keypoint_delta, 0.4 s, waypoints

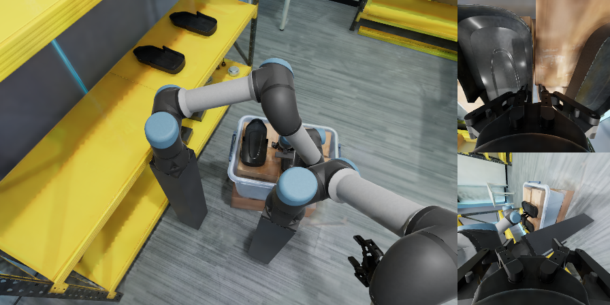R 415 937 173, -24 56 79, -1 81 -58, 85. L 294 1267 752, 8 94 32, -98 3 17, 25. Camera 1076, 0 87 50, 100 0 0

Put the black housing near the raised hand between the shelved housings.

R500500499501499500500499500 L501500500526500495476502504
